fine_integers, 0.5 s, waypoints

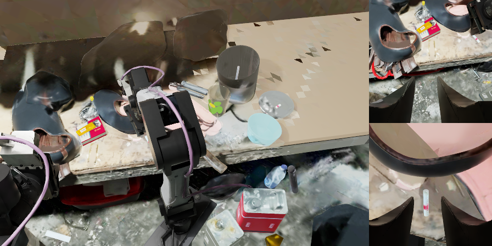R 258 -400 35, 40 -18 -90, -40 -92 1, 36. L 261 -96 239, 56 -76 -33, -80 -59 0, 30. Camera -182 10 854, 35 -50 -80, -81 -58 1
25780,-40025,3495,29072,-6106,6660,3632,26079,-9619,23876,19702,-9941,14015,2950

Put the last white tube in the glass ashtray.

24729,-39331,1881,29431,-6256,5872,3688,26092,-9655,23976,19687,-9916,14038,2970
